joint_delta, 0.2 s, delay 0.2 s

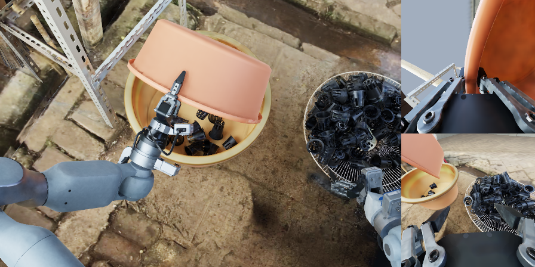R joints -104 44 55 127 47 -35 -7, 416 -322 389, 78 23 -59, 28 -96 1, 101. L joints -26 -38 107 -109 -11 30 -77, 559 137 596, 84 -37 40, 37 -17 -91, 16. Camera 111 66 1452, 33 2 -94, 7 -100 0

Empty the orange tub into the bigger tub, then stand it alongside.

L547516456510540500496484
